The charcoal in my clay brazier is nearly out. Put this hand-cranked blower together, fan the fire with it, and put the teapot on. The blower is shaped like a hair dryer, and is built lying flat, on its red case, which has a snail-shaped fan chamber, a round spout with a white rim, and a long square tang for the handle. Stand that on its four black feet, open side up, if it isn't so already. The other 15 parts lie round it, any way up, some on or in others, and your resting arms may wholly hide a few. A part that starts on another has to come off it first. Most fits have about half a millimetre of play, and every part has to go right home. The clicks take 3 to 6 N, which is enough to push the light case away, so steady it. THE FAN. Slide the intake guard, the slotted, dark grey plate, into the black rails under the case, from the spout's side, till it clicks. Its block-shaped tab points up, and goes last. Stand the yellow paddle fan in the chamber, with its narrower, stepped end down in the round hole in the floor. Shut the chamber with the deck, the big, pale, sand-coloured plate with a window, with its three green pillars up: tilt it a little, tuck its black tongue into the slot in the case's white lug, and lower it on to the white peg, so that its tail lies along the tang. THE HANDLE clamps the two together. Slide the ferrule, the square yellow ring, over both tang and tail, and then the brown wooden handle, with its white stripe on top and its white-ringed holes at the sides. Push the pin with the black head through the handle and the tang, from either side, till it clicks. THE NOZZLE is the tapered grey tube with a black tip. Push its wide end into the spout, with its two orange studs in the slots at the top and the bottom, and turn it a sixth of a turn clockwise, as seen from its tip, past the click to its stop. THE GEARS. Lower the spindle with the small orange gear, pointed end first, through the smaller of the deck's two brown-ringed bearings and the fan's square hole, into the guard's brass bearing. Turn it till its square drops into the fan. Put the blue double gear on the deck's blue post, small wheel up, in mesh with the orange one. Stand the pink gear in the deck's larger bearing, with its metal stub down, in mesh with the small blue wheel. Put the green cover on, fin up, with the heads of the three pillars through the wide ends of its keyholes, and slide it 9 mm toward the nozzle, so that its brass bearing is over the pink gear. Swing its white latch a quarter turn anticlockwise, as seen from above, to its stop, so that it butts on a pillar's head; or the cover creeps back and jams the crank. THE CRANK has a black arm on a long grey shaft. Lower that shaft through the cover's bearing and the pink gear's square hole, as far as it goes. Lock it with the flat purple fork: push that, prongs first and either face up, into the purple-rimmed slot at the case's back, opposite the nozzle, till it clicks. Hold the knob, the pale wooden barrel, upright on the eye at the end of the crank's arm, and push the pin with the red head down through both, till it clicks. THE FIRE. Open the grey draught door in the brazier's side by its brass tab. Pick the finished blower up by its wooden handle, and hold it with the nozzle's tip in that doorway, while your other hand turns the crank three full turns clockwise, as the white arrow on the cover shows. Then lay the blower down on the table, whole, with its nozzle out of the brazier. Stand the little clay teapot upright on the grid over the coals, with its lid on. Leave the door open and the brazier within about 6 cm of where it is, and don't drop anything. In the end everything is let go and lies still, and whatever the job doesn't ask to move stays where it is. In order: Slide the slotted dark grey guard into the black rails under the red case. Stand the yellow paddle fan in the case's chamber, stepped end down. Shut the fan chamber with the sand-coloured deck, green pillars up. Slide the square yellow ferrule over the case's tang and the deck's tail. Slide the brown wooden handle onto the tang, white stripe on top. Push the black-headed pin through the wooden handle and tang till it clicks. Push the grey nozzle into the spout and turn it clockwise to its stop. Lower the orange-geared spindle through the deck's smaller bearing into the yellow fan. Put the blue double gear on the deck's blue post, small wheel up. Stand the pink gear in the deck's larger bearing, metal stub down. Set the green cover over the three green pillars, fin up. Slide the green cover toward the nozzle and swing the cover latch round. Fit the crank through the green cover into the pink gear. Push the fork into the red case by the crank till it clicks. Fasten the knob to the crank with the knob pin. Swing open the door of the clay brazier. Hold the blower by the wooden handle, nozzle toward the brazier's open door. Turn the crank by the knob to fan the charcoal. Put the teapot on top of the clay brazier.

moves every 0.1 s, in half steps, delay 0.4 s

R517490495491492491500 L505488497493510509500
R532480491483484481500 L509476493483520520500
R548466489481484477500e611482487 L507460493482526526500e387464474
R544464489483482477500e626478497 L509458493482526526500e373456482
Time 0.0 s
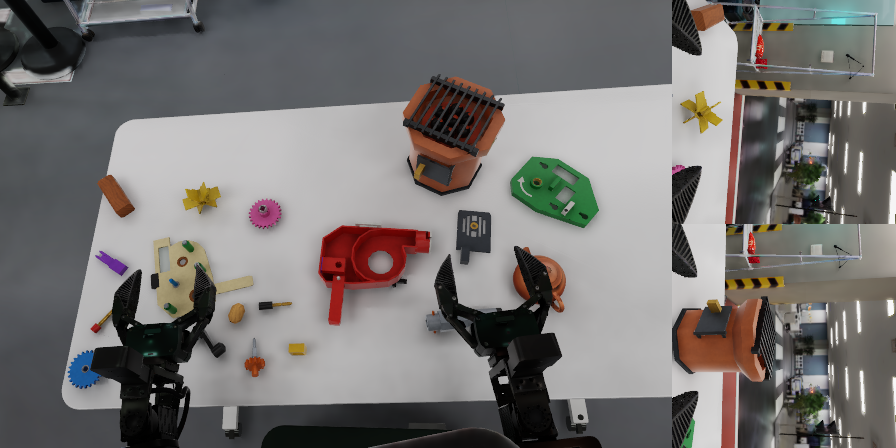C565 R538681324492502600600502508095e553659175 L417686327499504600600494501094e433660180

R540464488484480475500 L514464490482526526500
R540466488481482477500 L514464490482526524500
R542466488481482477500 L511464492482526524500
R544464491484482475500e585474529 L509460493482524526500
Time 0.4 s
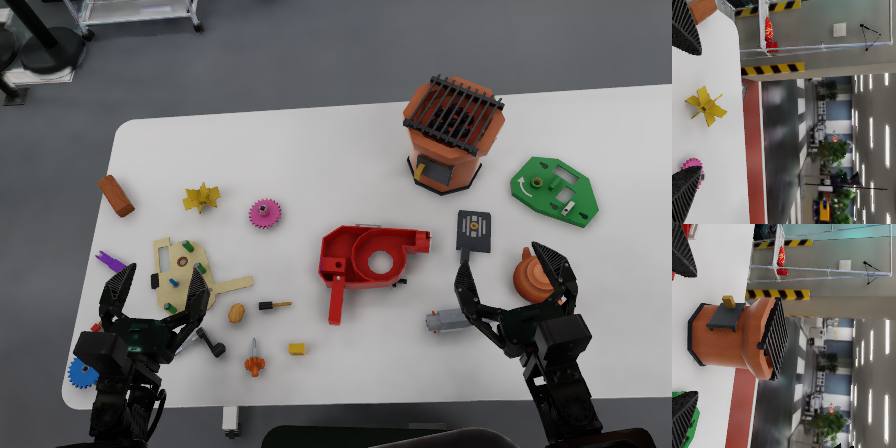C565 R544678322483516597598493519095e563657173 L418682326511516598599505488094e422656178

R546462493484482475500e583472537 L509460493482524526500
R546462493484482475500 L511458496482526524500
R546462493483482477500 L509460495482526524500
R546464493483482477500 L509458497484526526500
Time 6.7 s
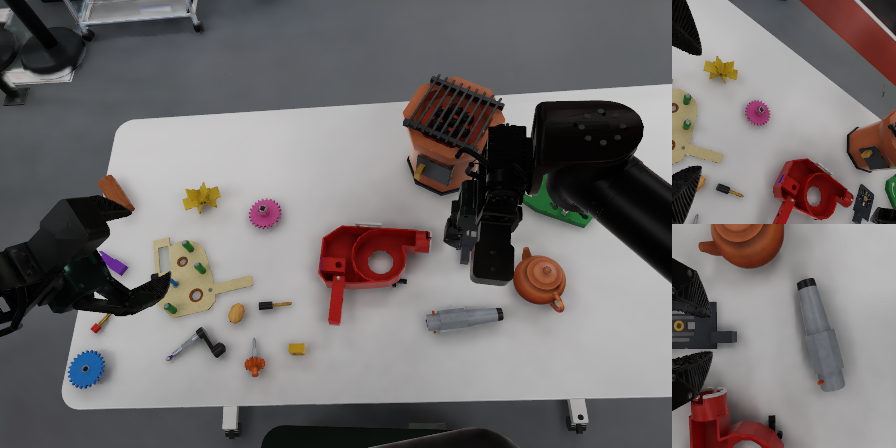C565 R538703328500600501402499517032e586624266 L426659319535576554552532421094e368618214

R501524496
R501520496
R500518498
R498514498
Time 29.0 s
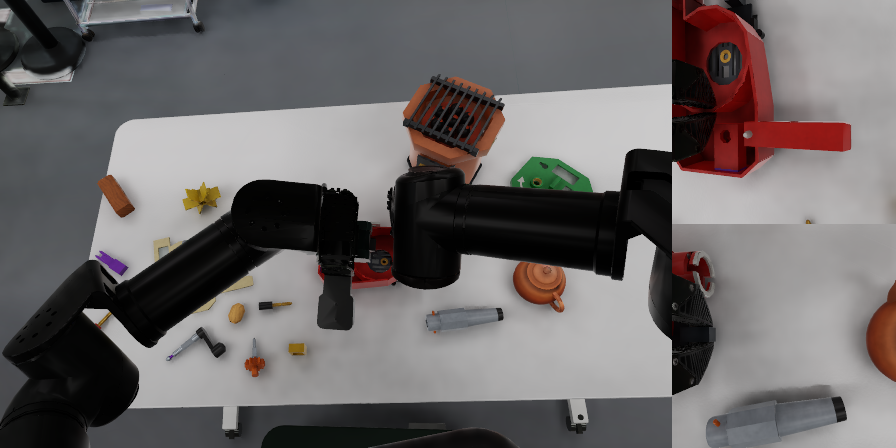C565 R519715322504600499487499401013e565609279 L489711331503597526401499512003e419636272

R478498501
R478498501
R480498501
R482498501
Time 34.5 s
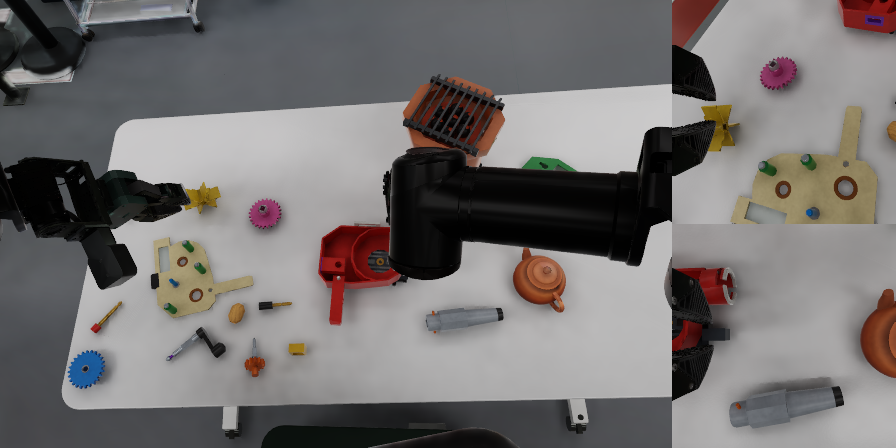C565 R517704322503600499488499401020e567602280 L416689351534585539415546473020e379618251

L492510511498498498500
L493510509
L491510509500498498500
L491510509500498498500
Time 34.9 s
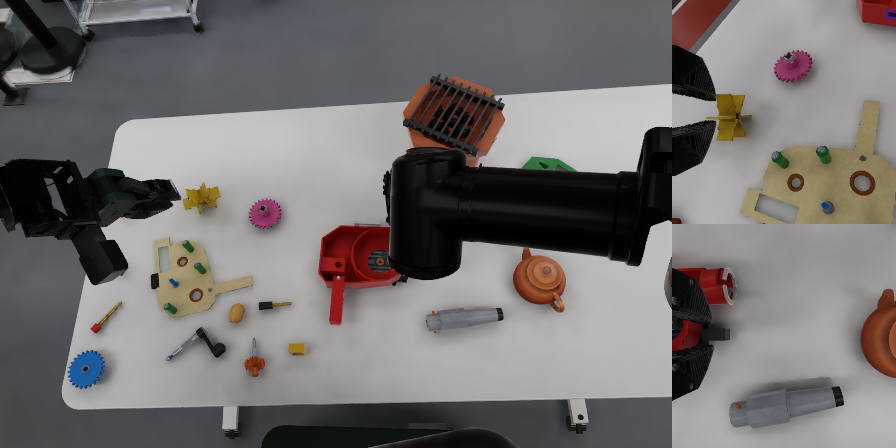C565 R517704322503600499488499401020e567602280 L413691354535584541417548471020e381619252

L495510503
L500506502
hold
hold
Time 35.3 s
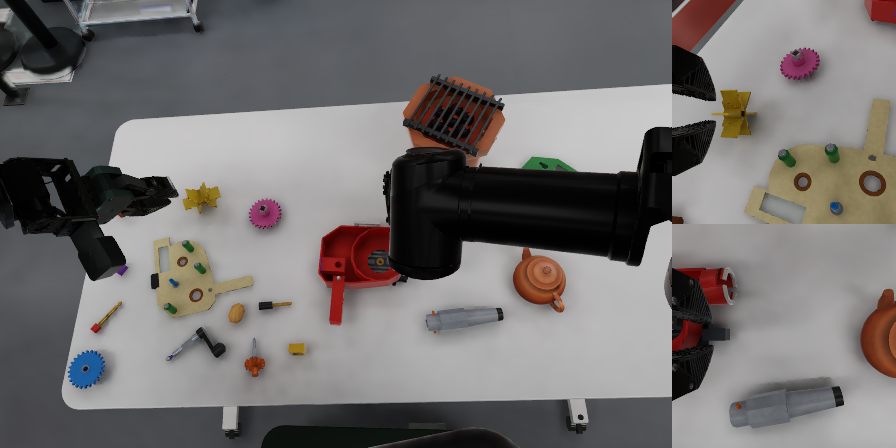C565 R517704322503600499488499401020e567602280 L411693356536584541419550470020e382619254

hold
hold
hold
hold
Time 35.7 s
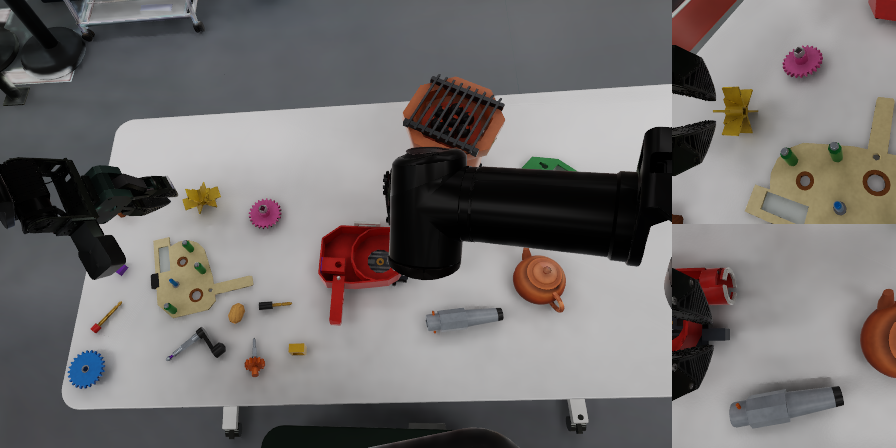C565 R517704322503600499488499401020e567602280 L411693356536584541419550469020e383620255

hold
L509518507
L514534512
L516536513
L510528512
L508520513
L508518511
L507514509
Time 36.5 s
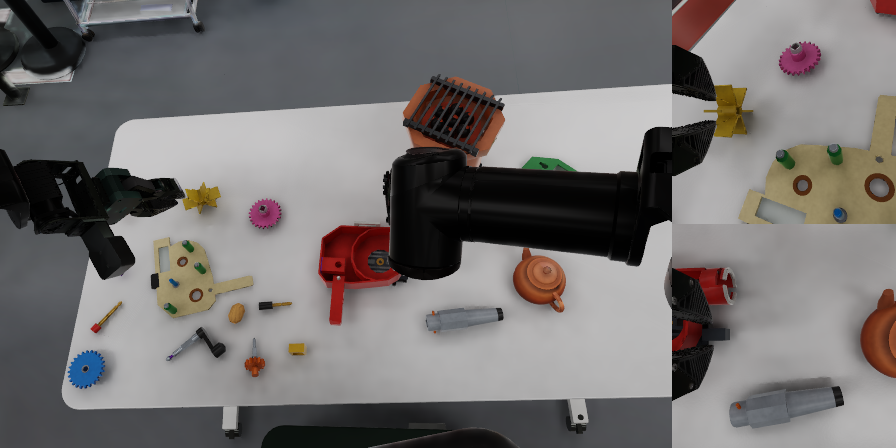C565 R517704322503600499488499401020e567602280 L413698357536584541418550470020e385621257

L505514507
L501508504
L501508506
L503510509
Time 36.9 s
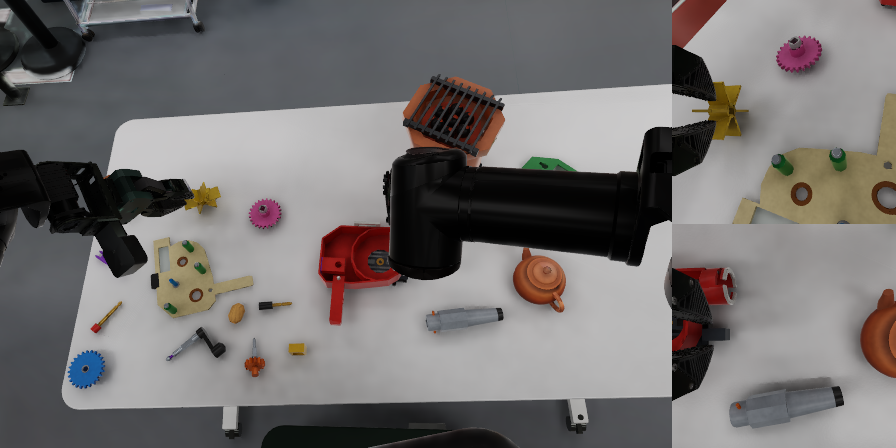C565 R517704322503600499488499401020e567602280 L416703359536584541419550470020e388622260

L507512507
L503506505
hold
L498500502500500498480
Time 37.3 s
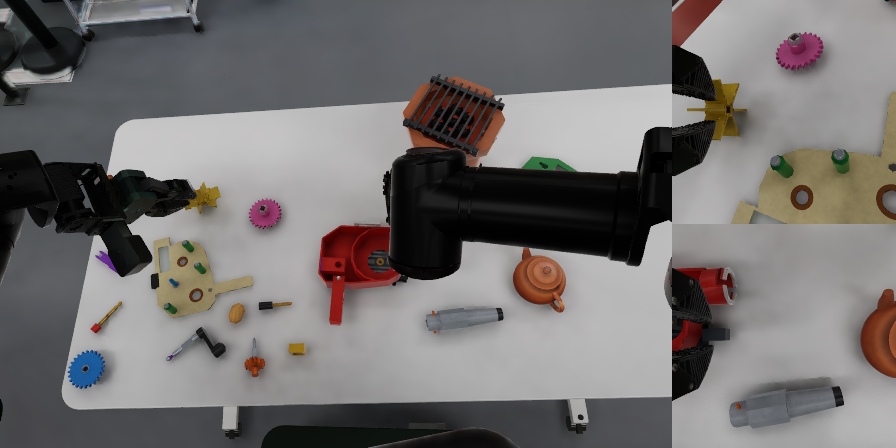C565 R517704322503600499488499401020e567602280 L416705361536584541419550470020e389623261

L498500502500500498480
L498500500500498500486
hold
hold
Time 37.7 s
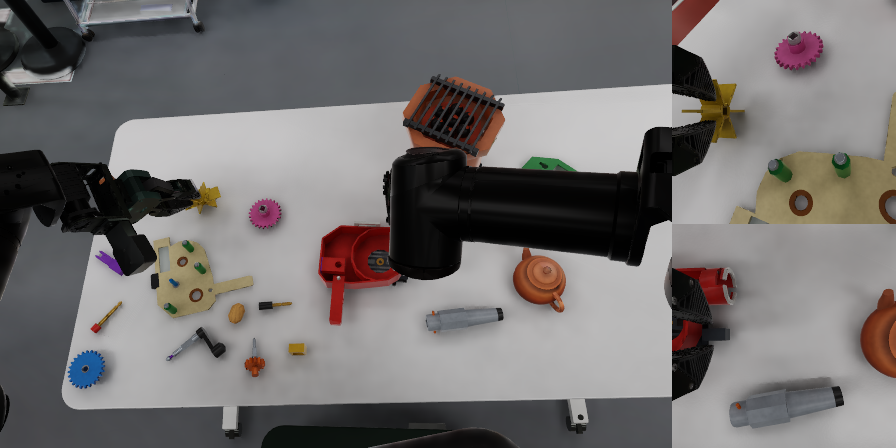C565 R517704322503600499488499401020e567602280 L417705361537584541419550470014e390623262

hold
hold
hold
hold
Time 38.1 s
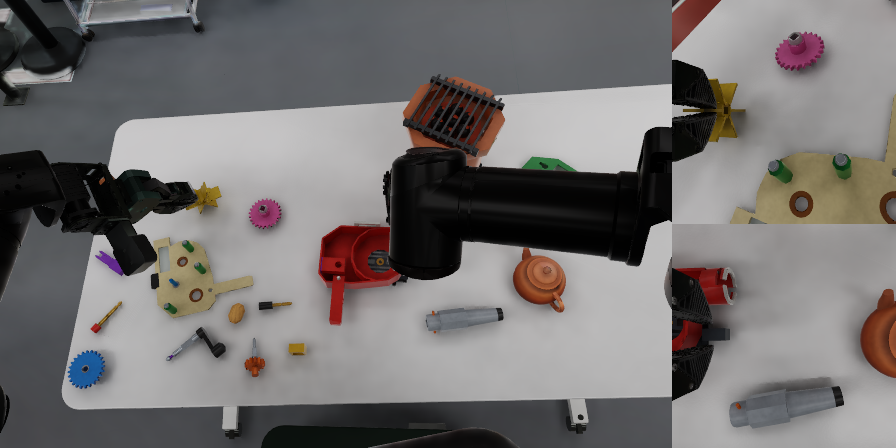C565 R517704322503600499488499401020e568602280 L417705361536584541419550469003e390623261

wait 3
R498474500500504502500 L511472496496500497498
R498448500501506504500 L524444491492498497498
R493444505505514509500 L542436490491496495498
R491456503504520513500 L557448485487494492498
R488466496502520514500 L562462479485494492498
R488468496504520515494e528498492 L564464479485496492498
R486468496504522515494e526496492 L568464478483496489498
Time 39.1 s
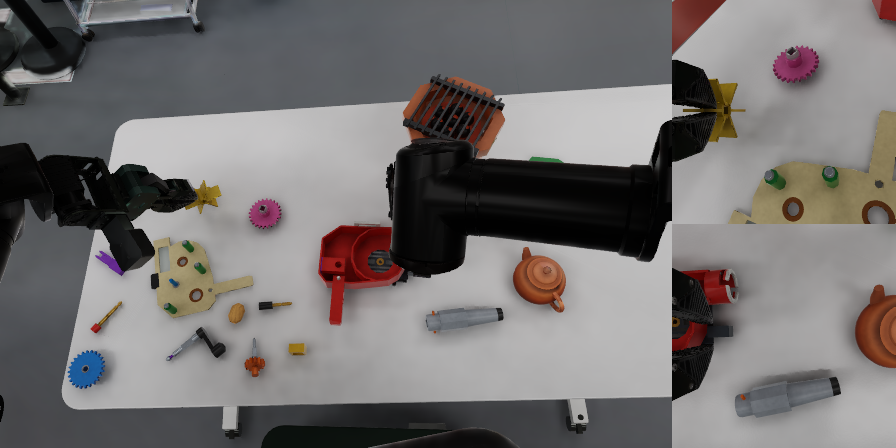C565 R518697322501600500482500402020e570601280 L421697359537585537421550465003e389623261

R493464503504522513495 L568464478483494489498
R493478503503512509500 L542478488491496495498
R492482499502512510500 L543478486493498495498
R490474496502518512500e522504491 L551472482487494494498
